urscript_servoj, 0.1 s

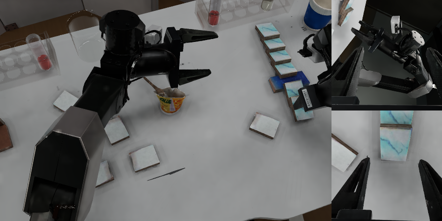R joints 1 108 -53 23 -1 6, 309 -333 65, 21 -2 -98, -9 -100 0, 59. L joints -34 157 -125 -15 -62 -99, 434 -132 164, -12 -98 -14, 37 -17 91, 78. Camera 78 73 741, 42 -14 -90, -32 -95 0
servoj([0.0110, 1.8901, -0.9300, 0.4038, -0.0216, 0.1060]) # right
rq_move(96) # right
servoj([-0.5896, 2.7418, -2.1889, -0.2604, -1.0753, -1.7235]) # left
rq_move(43) # left

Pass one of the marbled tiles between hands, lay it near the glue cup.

rq_move(93) # right
servoj([-0.5886, 2.7370, -2.1883, -0.2636, -1.0777, -1.7267]) # left
rq_move(42) # left
